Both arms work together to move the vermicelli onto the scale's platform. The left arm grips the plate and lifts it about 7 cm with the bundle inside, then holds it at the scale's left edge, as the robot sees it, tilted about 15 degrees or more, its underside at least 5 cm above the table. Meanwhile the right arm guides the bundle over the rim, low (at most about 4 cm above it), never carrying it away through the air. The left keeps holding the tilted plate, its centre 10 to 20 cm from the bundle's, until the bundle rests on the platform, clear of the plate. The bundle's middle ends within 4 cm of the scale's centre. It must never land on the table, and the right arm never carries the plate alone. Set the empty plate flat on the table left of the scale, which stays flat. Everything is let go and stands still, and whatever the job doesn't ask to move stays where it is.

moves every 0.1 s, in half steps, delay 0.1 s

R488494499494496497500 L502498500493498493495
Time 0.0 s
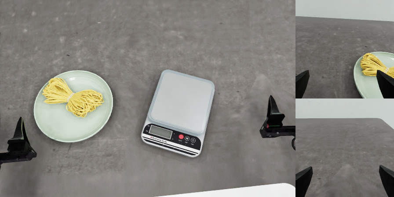C565 R575624309499527596600500501088 L419623295492526596599493510088

R476488495488492497500 L506494501485498488495
R465480492481488494500 L512486503478498479488
R457482491475486491500 L514484504473496475490
R455482491471486491495 L516488502471496472486
R455484489471488491495 L518492502469494472490
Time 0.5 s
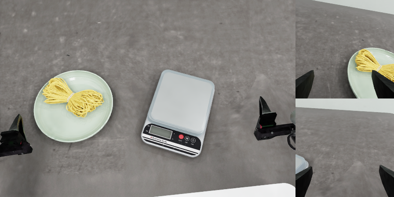C565 R565619308490542590599495513086 L421621295495545589597480515071

R455486489473488491495 L520498502469496472486
R455488489473488491500 L522500503469496472490
R453488489473488493500 L522504501467496470486
R451490488471488493500 L522506503467496470490
R451492488471488491500 L522512501469496470486
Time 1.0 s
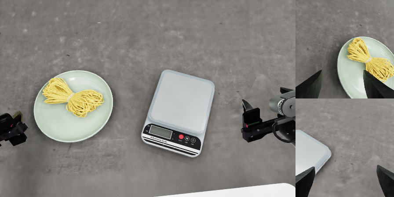C565 R553615305483562576596492528081 L425622296504567574590465527049

R451494486471486491500 L522512501469496472490
R451494486473486491494 L520512500469496472486
R449496486473486493494 L518514502469496472490
R447500486471486493500 L516516500469496470493
R446500484471484493500 L516516500469496470500
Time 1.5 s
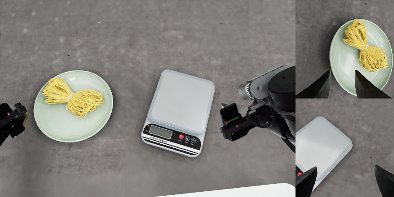C565 R540612303479579558591493542076 L429626296518581555579454542030

R451502484473486493500 L516512500471498474500
R459504485477488493500 L514510500476498477500
R467504488481490494500 L510508499480498482500
R481504492488494497500 L508504499487500488500
R485502494490496497500 L506502501491500491500
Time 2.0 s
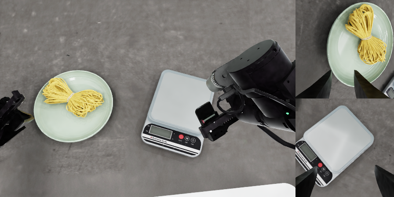C565 R531612301478588542586497551076 L432629295531586540570451552029

R483502494490496497500 L506502501491500491500
R481504494490494497500 L506504501491500491500
R485504494490496497500 L506502501491500491500
R485502494490496497500 L506502501491500491500
R485502494490496497500 L506502501491500491500
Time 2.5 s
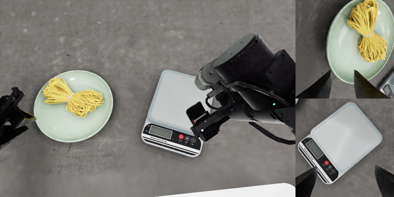C565 R527613300479591536584498554076 L433630295536587534566450557029

R487502494490496497500 L504502500493500493500
R493502495494498497500 L504500500494500495500
R496502496
hold
hold
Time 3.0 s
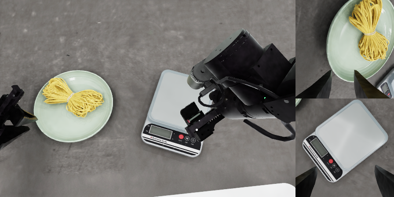C565 R525613299479592532583499556076 L433630295538587531564451559029

hold
hold
hold
hold
hold
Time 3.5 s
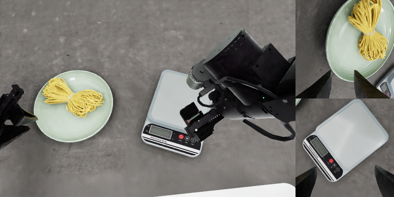C565 R525613299479593532583499556076 L433630295539587531564451559029

L494514501
L490528503502500500500
L485546504504502500500
L487550509506502499500
L491536509506502499500
L499528510
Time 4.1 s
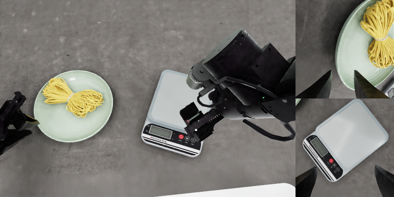C565 R525613299479593532583499556076 L431639296540586531563449559029

L503528510
L505528509
L505524509
L503520506
L504518504
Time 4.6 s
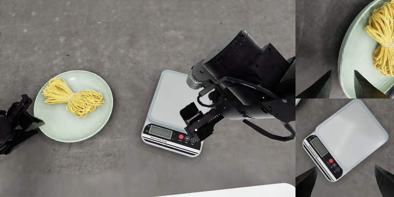C565 R525613299480593532583499556076 L432644298541585532564448557029

L504516504
L504516504
L504516504
L502514502
L498508500502498502472
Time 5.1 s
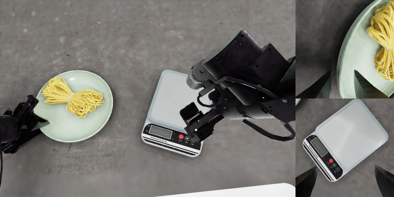C565 R525613299480593532583499556076 L434647299541585532564448557029

L496506500502498502472
L496504500500498502486
L498502502500500500495
L498502502500500500495
L498500502502500500495
